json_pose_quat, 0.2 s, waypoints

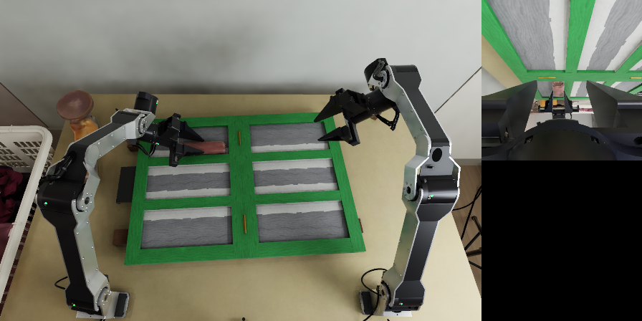R 428 -211 153, -4 70 -71, -100 -5 0, 60. L 422 129 71, 5 -82 -56, 100 5 1, 38. Camera -1 15 810, 45 -1 -89, 0 -100 1
{"right": {"position": [0.428, -0.211, 0.153], "rotation": [0.263, -0.672, 0.635, 0.275], "gripper": 0.060}, "left": {"position": [0.422, 0.129, 0.071], "rotation": [0.341, 0.610, 0.640, -0.319], "gripper": 0.038}}

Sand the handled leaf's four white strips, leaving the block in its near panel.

{"left": {"position": [0.422, 0.124, 0.072], "rotation": [0.335, 0.611, 0.642, -0.319], "gripper": 0.000}}
